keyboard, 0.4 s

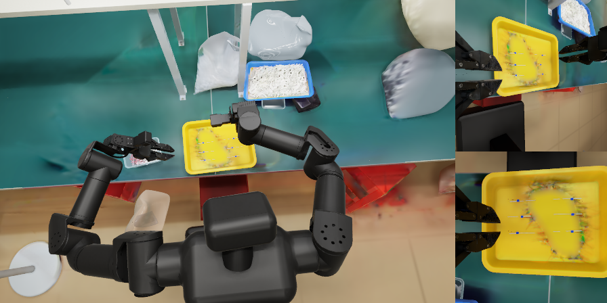R 48 1131 441, -1 100 0, -12 0 99, 18. L -247 1081 326, 70 71 5, 8 0 -100, 18. Camera 1231, -1 96 30, 100 1 0

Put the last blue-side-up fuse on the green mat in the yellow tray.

R> d20 r20 s2
